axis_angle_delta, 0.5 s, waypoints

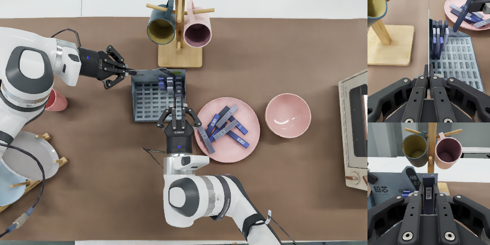R 592 13 151, 100 2 -8, 2 -100 1, 18. L 683 157 131, 1 -77 -63, -100 -1 0, 3. Camera 439 -1 854, 12 0 -99, -1 -100 0

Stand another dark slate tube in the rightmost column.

right position: 0.9 0.4 -2.9; rotation: -0.94 -0.26 -0.21 3.4; gripper: 0.0
left position: -0.1 0.3 -0.4; rotation: 0.65 0.61 -0.46 0.9; gripper: 0.0
